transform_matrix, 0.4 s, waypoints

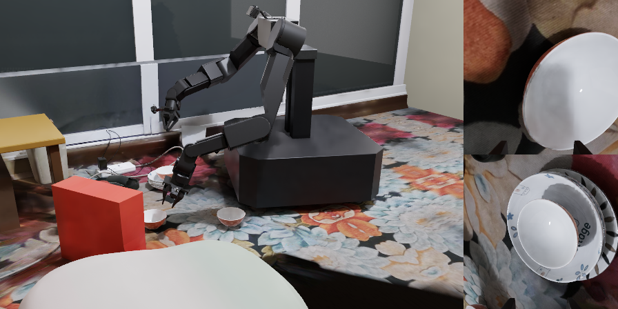R 582 -207 240, 26 53 -80, -34 -73 -59, 27. L 590 340 106, 40 -5 -91, 90 -14 41, 35. Base. Camera 579 1967 890, -13 -93 -34, -99 14 0
right matrix: 0.903 -0.342 0.260 0.582 -0.429 -0.728 0.534 -0.207 0.006 -0.594 -0.804 0.240; gripper: 0.027
left matrix: 0.151 0.903 0.403 0.590 0.988 -0.143 -0.050 0.340 0.012 0.406 -0.914 0.106; gripper: 0.035
base: 0.000 0.000 0.000

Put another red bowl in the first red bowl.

right matrix: 0.903 -0.342 0.259 0.582 -0.429 -0.728 0.535 -0.207 0.006 -0.594 -0.804 0.240; gripper: 0.028
left matrix: 0.153 0.910 0.385 0.585 0.988 -0.146 -0.049 0.340 0.012 0.388 -0.921 0.099; gripper: 0.036
